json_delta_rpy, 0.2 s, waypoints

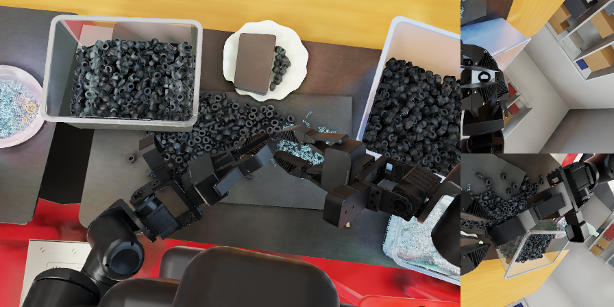R 318 -45 197, 30 81 -50, 79 9 61, 34. L 314 -17 204, 59 -79 18, -58 -25 77, 15. Camera 156 27 1007, 17 2 -99, 12 -99 0

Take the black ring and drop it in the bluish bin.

{"right": {"position": {"x": -0.6, "y": 5.0, "z": 1.9}, "rotation": {"roll": 0.2, "pitch": -0.1, "yaw": 0.2}, "grip": 0.32}, "left": {"position": {"x": 0.0, "y": 0.0, "z": -0.1}, "rotation": {"roll": 0.0, "pitch": 0.1, "yaw": 0.0}, "grip": 0.08}}
